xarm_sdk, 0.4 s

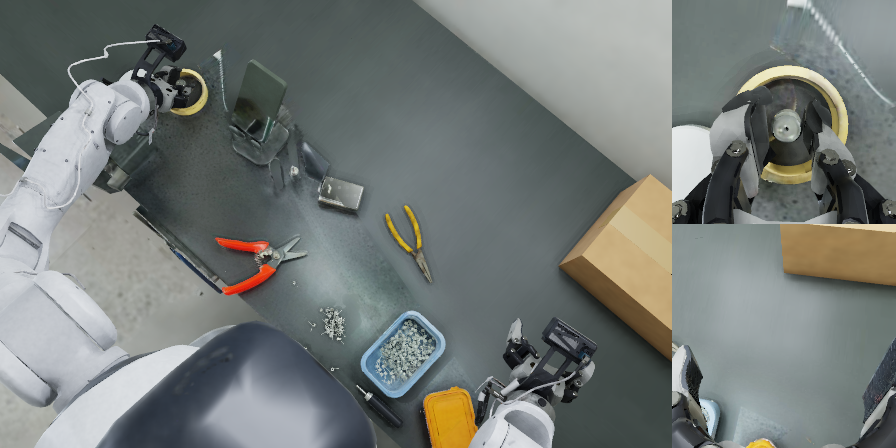R 457 -247 214, 80 11 -59, 14 -99 -1, 120. L 400 581 36, 63 12 -77, 18 -98 0, 22. Camera 195 -22 1308, 15 14 -98, 67 -74 0
right.set_servo_cartesian([457.0, -246.8, 213.7, -179.4, -53.7, 7.4])
right.set_gripper_position(850)
left.set_servo_cartesian([399.7, 581.2, 36.2, 179.8, -39.7, 10.7])
left.set_gripper_position(154)

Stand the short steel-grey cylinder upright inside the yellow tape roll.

left.set_servo_cartesian([400.8, 580.1, 34.6, 179.8, -39.7, 11.2])
left.set_gripper_position(236)
